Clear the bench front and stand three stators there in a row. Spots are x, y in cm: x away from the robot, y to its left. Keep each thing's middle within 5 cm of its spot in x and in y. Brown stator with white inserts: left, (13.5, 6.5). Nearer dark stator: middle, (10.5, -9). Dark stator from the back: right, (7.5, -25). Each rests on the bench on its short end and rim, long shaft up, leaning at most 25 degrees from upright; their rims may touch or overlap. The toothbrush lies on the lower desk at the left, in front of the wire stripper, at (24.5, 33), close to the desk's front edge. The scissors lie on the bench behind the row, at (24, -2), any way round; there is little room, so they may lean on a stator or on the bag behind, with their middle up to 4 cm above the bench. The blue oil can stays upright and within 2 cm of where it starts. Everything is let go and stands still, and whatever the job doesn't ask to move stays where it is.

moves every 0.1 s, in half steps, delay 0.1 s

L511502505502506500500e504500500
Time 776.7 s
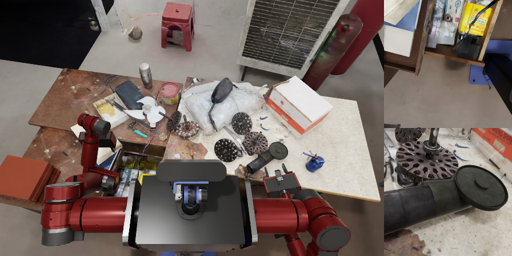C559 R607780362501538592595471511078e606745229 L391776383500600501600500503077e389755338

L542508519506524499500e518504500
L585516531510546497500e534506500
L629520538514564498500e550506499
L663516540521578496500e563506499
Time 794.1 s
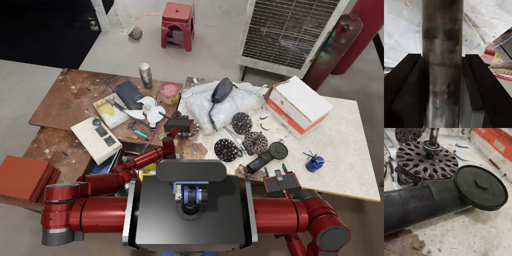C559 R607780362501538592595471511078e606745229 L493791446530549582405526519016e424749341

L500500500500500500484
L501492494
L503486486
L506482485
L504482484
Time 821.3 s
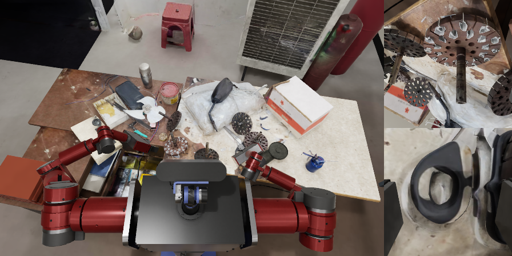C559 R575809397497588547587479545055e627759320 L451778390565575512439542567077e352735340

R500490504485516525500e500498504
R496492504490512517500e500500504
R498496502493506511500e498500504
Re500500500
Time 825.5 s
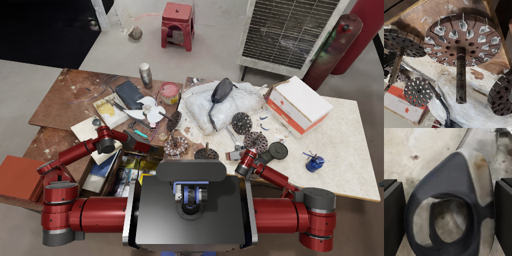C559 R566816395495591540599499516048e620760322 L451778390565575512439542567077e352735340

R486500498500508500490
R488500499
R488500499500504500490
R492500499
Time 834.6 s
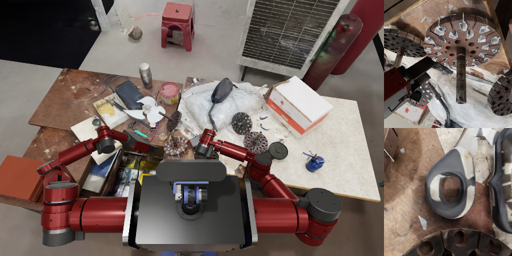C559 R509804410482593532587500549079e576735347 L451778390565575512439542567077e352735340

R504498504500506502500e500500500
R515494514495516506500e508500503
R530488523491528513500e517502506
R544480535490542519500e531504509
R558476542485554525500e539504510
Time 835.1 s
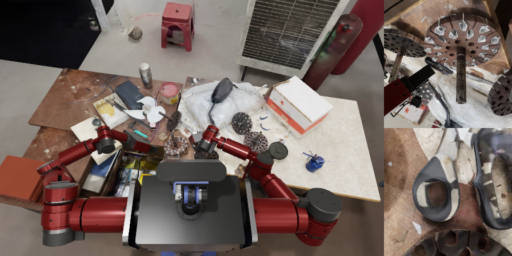C559 R514802414481593531594509533079e579736348 L451778390565575512439542567077e352735340

R571472550483564528500e543506511
R585468555480572532500e549506509
R596466557478576536500e553506508
R607464556478580538500e556508506
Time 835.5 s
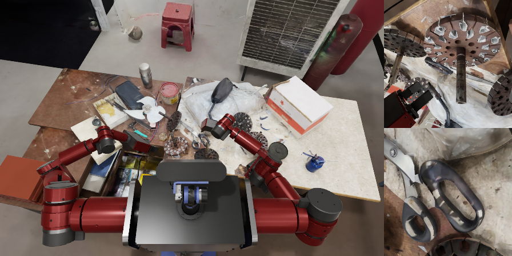C559 R530795425474592529592532479079e589737350 L451778390565575512439542567077e352735340

R613464553476582540500e558508504
R616466547475580542500e556506502
R616466543475578542500e554506500
R615468535476574540500e548506499
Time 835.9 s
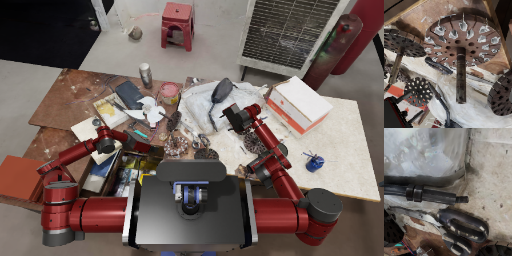C559 R551789434466589530555545430079e599738351 L451778390565575512439542567077e352735340

R610470528478568538500e545506497
R598474521480560536500e541506494
R585478515482550532500e535504496
R569482510485540527500e529502495
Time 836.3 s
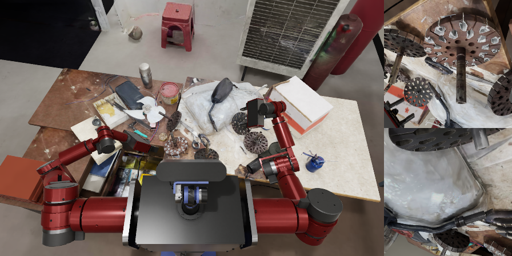C559 R577782441456583535492536407079e610740350 L451778390565575512439542567077e352735340

R552488506490530519500e521502496
R532494505495516510500e510502497
R510498501498504504500e504500500
hold
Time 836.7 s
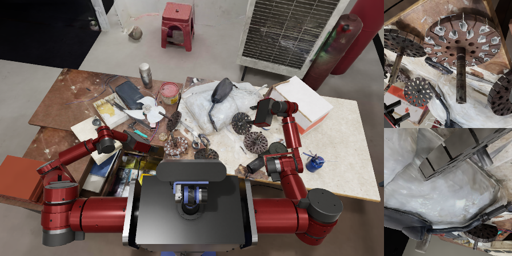C559 R586780442453580538471527408079e614740349 L451778390565575512439542567077e352735340

hold
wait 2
R504502498498506504500e502504498
R511510495488518515500e507508493
R517520488479530530500e511512489
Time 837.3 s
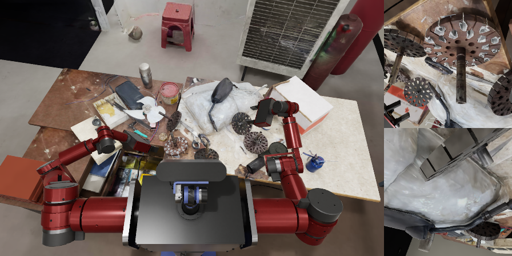C559 R587780442452579538466524409079e614741349 L451778390565575512439542567077e352735340

R524524484471542541500e516518486
R526526481465548546500e518520482
R528526481463550548500e518518482
R528522483463548548500e518518482
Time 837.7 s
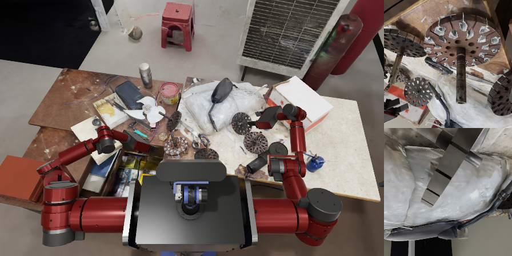C559 R592785438440571538436487425079e617744346 L451778390565575512439542567077e352735340

R524518482467540543500e516514484
R519514488474530533500e511512487
R511510493484518520500e507506493
R504502496495506508500e502502496
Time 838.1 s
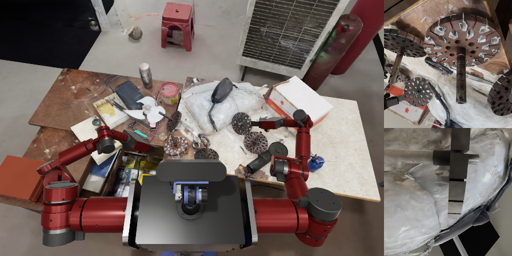C559 R596788435432561541427452451078e620747343 L451778390565575512439542567077e352735340

hold
hold
hold
hold
R492506503500500500484
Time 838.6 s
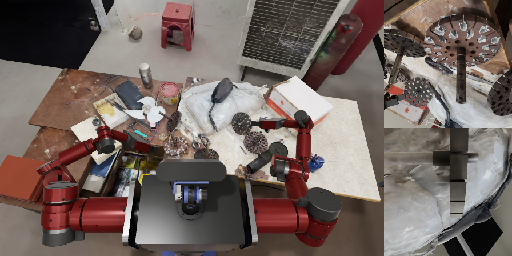C559 R596788435431560541428450453078e620747343 L451778390565575512439542567077e352735340

R485512506500500500484
R481512508500498500483
R479512508500498500486
R479512508
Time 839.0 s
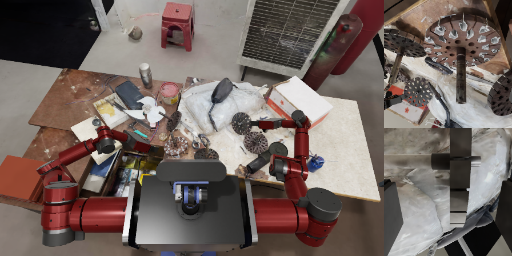C559 R594791436431560541428450453053e619747343 L451778390565575512439542567077e352735340

R481512508
R481512508
R481512506
R479512506500498500500
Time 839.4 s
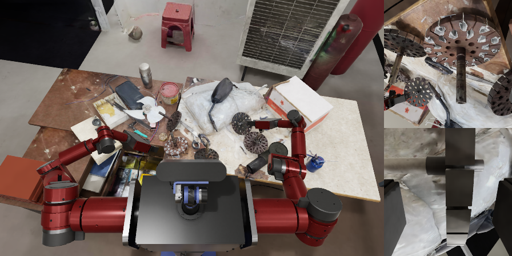C559 R590794438431560541428450453051e617746345 L451778390565575512439542567077e352735340

R481510508
R487504505
R492504503
R492506503
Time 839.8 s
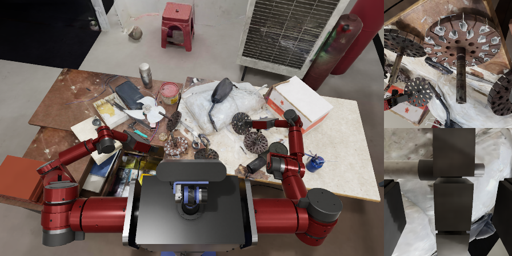C559 R587796439431560541428450452051e616745346 L451778390565575512439542567077e352735340

R494502501500498500460
R498500500500498500460
R500498502500500500468
R500500502500500500485
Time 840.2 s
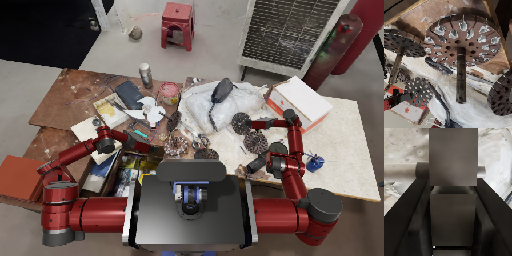C559 R586796440431560540428450452014e615745347 L451778390565575512439542567077e352735340

R500500500500500500489
R500500500502500500489
R500500500502500500489
R500492498
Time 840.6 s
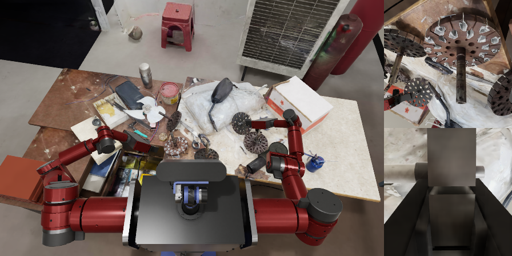C559 R586796440431560540428449452012e615745347 L451778390565575512439542567077e352735340

R500484498
R498480500
R498478500
R498478498e511502495
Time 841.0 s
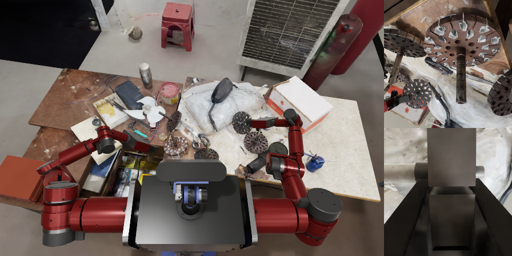C559 R586793439431560540428450451012e616746346 L451778390565575512439542567077e352735340

R498478498e511500495
R504482496
R500478500
R500486500
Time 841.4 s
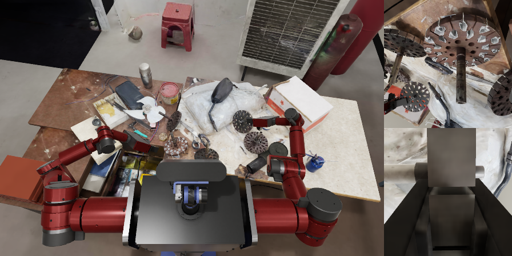C559 R586789439431560540428450451012e617746345 L451778390565575512439542567077e352735340

R500496500
hold
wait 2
R498498500501498494490e498500502
R494496499504494478490e492502499
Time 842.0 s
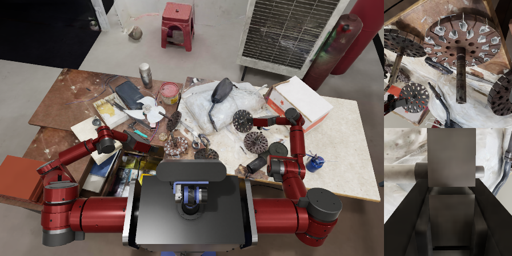C559 R586788439431561540428451451012e616746345 L451778390565575512439542567077e352735340

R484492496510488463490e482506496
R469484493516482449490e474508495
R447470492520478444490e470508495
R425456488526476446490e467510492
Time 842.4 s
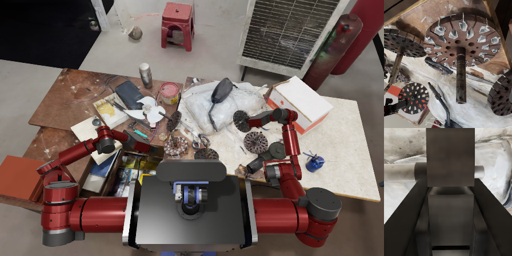C559 R582785438450577540422481440012e613748344 L451778390565575512439542567077e352735340

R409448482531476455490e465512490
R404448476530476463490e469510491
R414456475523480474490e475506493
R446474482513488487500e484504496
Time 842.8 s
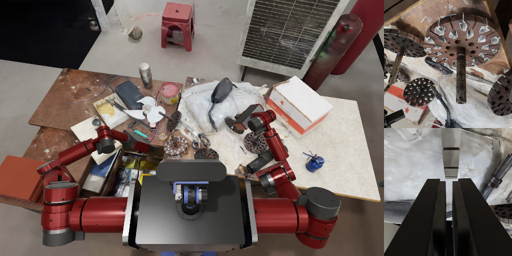C559 R563773434468580551434519428002e606749342 L451778390565575512439542567077e352735340

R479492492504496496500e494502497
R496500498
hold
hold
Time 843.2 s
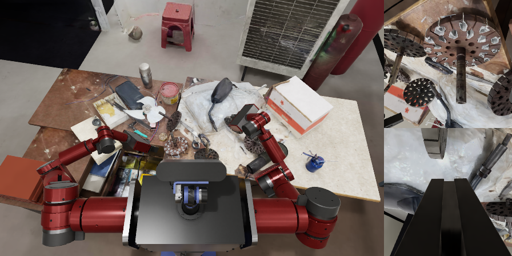C559 R559771433469579553437525426000e605750342 L451778390565575512439542567077e352735340

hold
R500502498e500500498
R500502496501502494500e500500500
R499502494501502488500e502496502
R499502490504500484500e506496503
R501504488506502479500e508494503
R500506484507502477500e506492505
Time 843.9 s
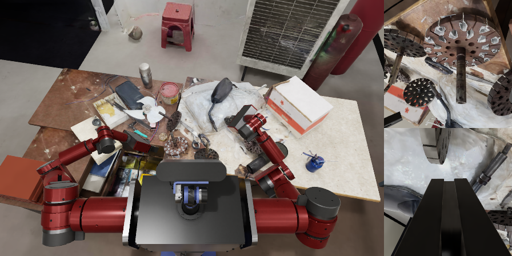C559 R559772431478581555439532428000e605749342 L451778390565575512439542567077e352735340

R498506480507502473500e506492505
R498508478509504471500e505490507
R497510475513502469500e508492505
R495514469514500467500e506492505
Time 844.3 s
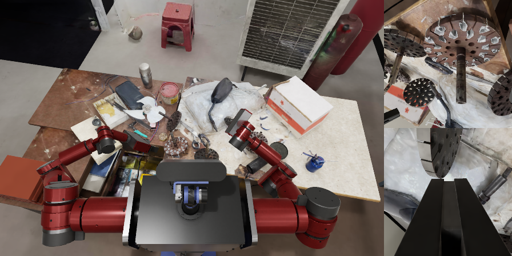C559 R558773426496579561445549432000e606747343 L451778390565575512439542567077e352735340

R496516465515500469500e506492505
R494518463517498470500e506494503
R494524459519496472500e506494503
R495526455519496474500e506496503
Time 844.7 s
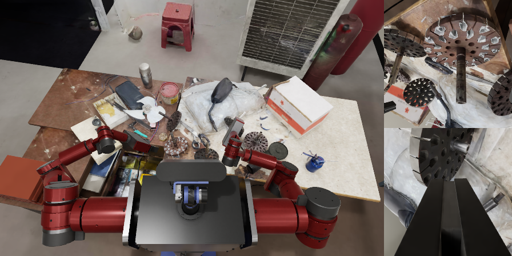C559 R557777418514570570459569440000e607746344 L451778390565575512439542567077e352735340

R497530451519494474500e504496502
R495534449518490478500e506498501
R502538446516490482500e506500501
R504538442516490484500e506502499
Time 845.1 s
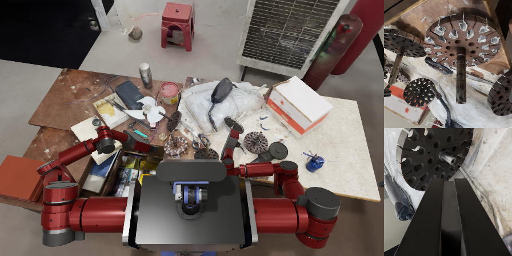C559 R556784407521555581475583450000e608745344 L451778390565575512439542567077e352735340

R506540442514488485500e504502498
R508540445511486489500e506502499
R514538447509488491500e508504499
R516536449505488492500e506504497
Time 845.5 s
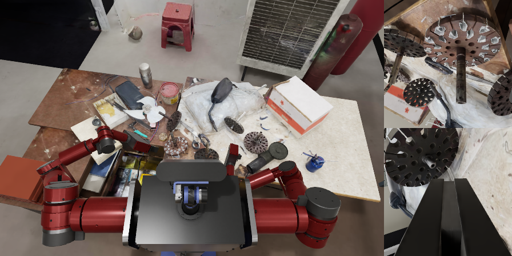C559 R558792395519544588487590457000e609746344 L451778390565575512439542567077e352735340

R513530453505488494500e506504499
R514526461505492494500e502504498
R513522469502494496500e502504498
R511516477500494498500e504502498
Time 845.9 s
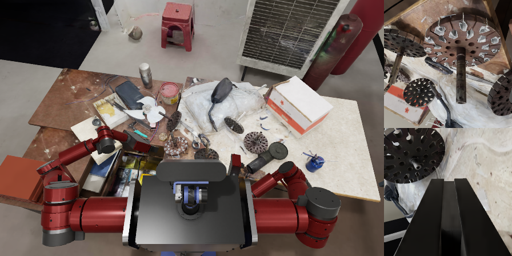C559 R561798386514540591494592460000e610746344 L451778390565575512439542567077e352735340

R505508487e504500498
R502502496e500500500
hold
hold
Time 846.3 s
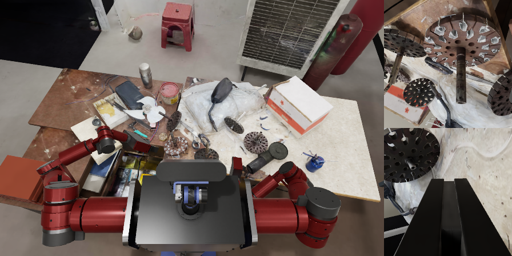C559 R562799383512540591495592460000e611747344 L451778390565575512439542567077e352735340

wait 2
R500500500500500500540
R502500502500500500540
R502498504500500500540
R502498504500500500540
R502500504500500500526e509508489
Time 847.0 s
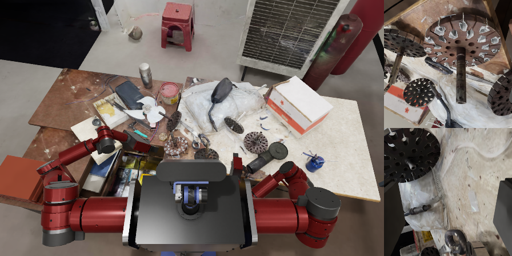C559 R562799384512540591495592460052e611746344 L451778390565575512439542567077e352735340

R500500502500500500507e509510489
hold
hold
R507498509498504500500e504496502
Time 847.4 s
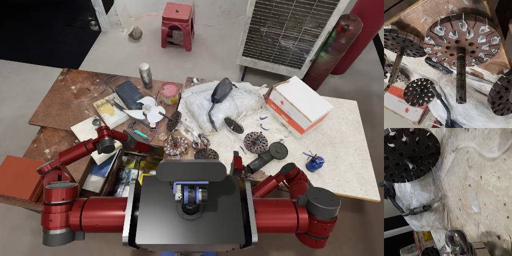C559 R562799384512540591495592460078e612747343 L451778390565575512439542567077e352735340

R520496534492512499500e511488507
R537492562486520500500e521476514
R552484580481528506500e530466519
R553474584476530514500e534460520
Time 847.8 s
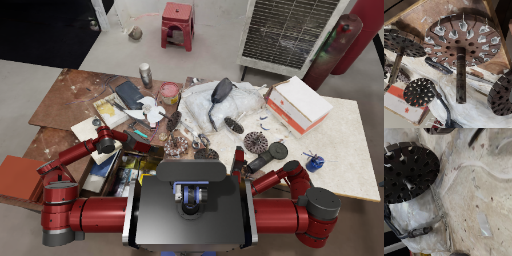C559 R568799393522549585490587452078e615743345 L451778390565575512439542567077e352735340

R546466579474528521500e536458518
R534460572475526527500e535462514
R520456558481520530500e529466509
R507460543487512527500e525472507
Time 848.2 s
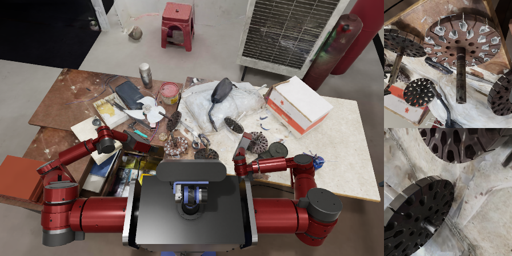C559 R576792409527569567465572440078e622735348 L451778390565575512439542567077e352735340

R503472526494506515500e516484504
R503488512e506494501
R502498504
hold
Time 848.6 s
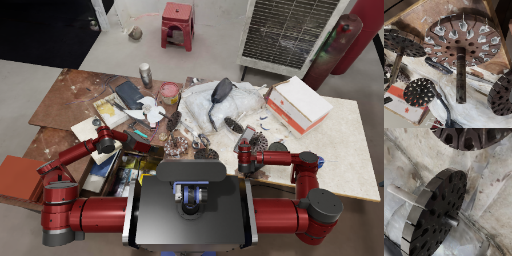C559 R577788413523574563456565439078e625732349 L451778390565575512439542567077e352735340

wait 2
R503500506496500502500e502500500
R506500519487502509500e502498500
R506498535480506518500e502496500
R501492544475506529500e502496500
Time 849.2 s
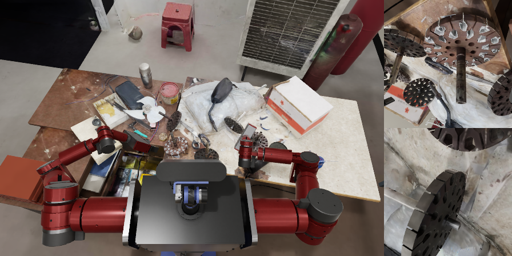C559 R577788416519580557452558434078e626732349 L451778390565575512439542567077e352735340

R491484547474504539500e502498500
R483476548479502546500e502500500
R477470544485500549500e504500498
R480470536489500543500e504502498
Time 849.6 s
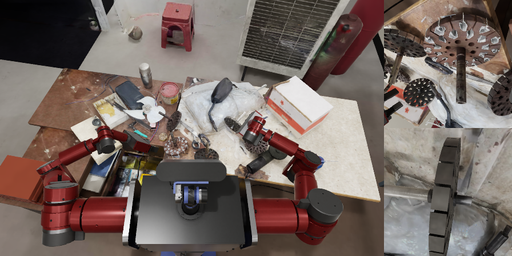C559 R574785426493591541438528427078e626731349 L451778390565575512439542567077e352735340

R487478523495500528500e502502500
R495490508499500510500e500502500
hold
hold
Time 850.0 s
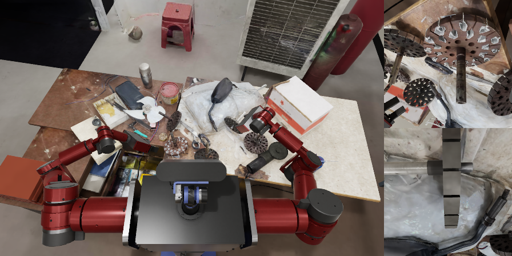C559 R572781430477590538435515426078e627731349 L451778390565575512439542567077e352735340

hold
hold
R497510506500500500485
R495520510500500500485
R493522507500500500483
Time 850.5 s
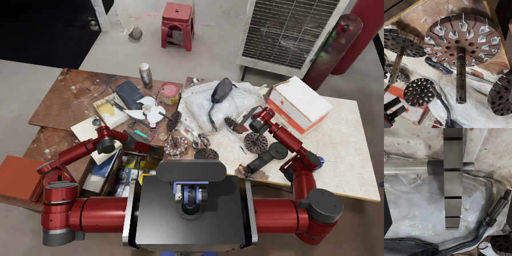C559 R572783431477590538435515426067e626732349 L451778390565575512439542567077e352735340

R493522507500500500486e476522495
R493522507500500498495e472524495
R487524507
R493522509
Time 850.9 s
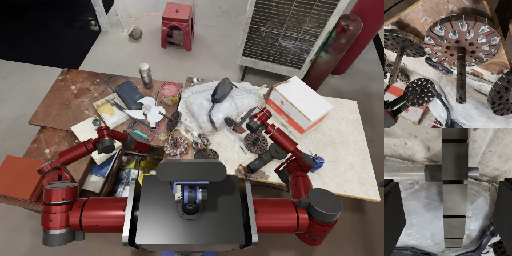C559 R571787433478590538435515426052e621735349 L451778390565575512439542567077e352735340

R493522507
R493522507
R493522507e476516495
R496514504e480516496
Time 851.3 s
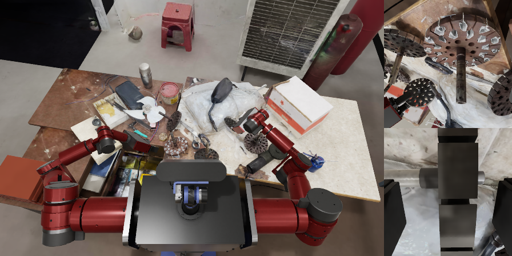C559 R569792435478590538435516426051e618736349 L451778390565575512439542567077e352735340

R492510501
R498510504
R498506502500502500460
R500502500500502500460
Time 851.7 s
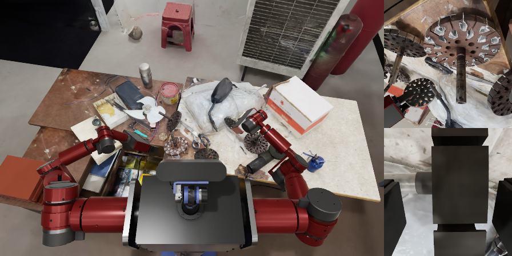C559 R569794436478590538434515426042e616738349 L451778390565575512439542567077e352735340

R500500500500500500467
R500500500500500500485
R500500500500500500489
R500500500500500500489
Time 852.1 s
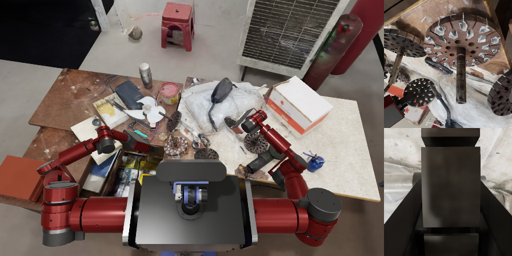C559 R568794436478590538434515426012e616738349 L451778390565575512439542567077e352735340

R500500500500500500489
R500490500
R500482500
R498478502
R498478500e494504499
R498478500e492506499
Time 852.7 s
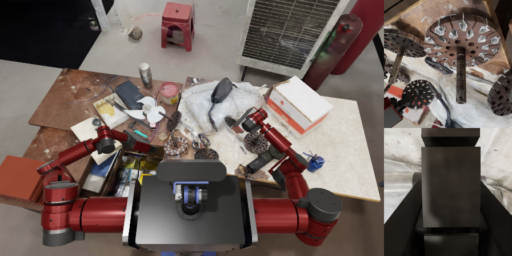C559 R569791435479590538434515426012e616737349 L451778390565575512439542567077e352735340

R494478499
R498478502
R498478502
R498486502
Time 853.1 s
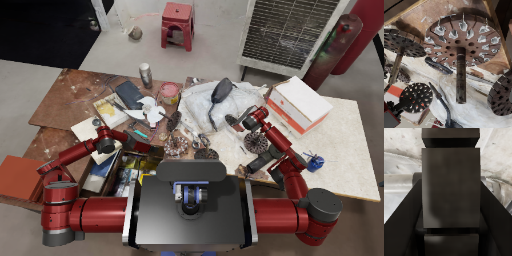C559 R568787435478590538434515426012e615737350 L451778390565575512439542567077e352735340

R500494502
hold
hold
R498500498500500496490e500500500
R499504488504498484490e498500500
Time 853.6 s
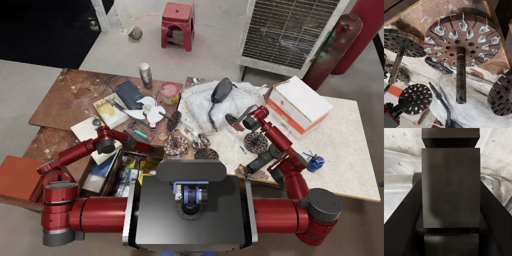C559 R568786435479590538434516426012e615737350 L451778390565575512439542567077e352735340

R501506476509496471490e498504498
R498508466514496459490e496504496
R489506457521494454490e492504497
R478502447527490455490e492508495
